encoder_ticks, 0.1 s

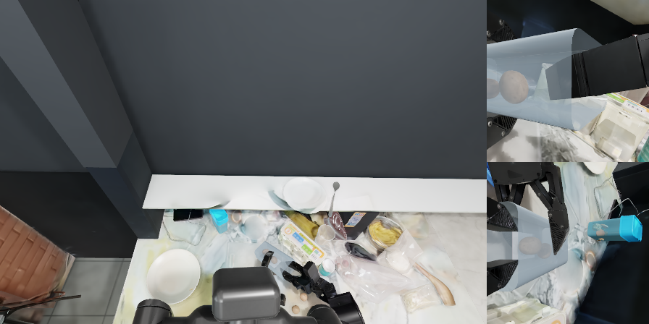R joints 41 -27 -13 -128 -5 20 41, 310 -217 114, 58 57 -59, 70 -71 1, 36. L joints 2 2 -59 -79 -60 24 23, 373 -167 81, 89 -44 -14, -29 -29 -91, 66. Camera -53 10 1303, 65 -2 -76, 0 -100 3
2514,1746,1902,594,1985,2271,2514,36,2066,2073,1377,1148,1363,2327,2315,66

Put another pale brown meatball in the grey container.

2571,1748,1843,562,1963,2256,2539,39,2066,2073,1377,1148,1363,2327,2315,25
